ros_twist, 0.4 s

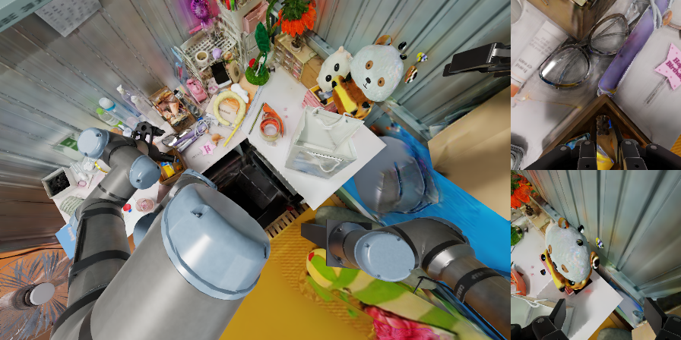R 371 -366 403, 48 1 -88, 0 -100 0, 87. L 265 394 17, 16 -11 -98, -14 -99 9, 21. Camera 75 -2 735, 23 7 -97, 8 -100 -6

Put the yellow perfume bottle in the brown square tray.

right_twist: {linear: {x: 0.000, y: 0.000, z: 0.000}, angular: {x: 0.00, y: 0.00, z: 0.00}}
right_gripper: {position: 0.087}
left_twist: {linear: {x: -0.142, y: 0.120, z: 0.073}, angular: {x: -0.04, y: 0.19, z: 0.27}}
left_gripper: {position: 0.046}
